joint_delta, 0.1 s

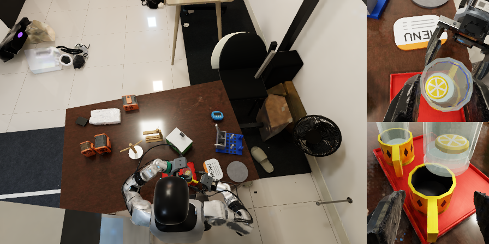R joints 10 -45 20 -9 23 -17 43, 174 -83 49, 38 88 -29, 91 -41 -4, 67. L joints -48 36 -31 -34 -32 66 -48, 197 -44 127, -7 -82 -57, -100 6 5, 45. Camera -32 -31 1135, 46 0 -89, -3 -100 -1

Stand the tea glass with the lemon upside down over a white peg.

R493457447485647516564499 L522505555576484400440485
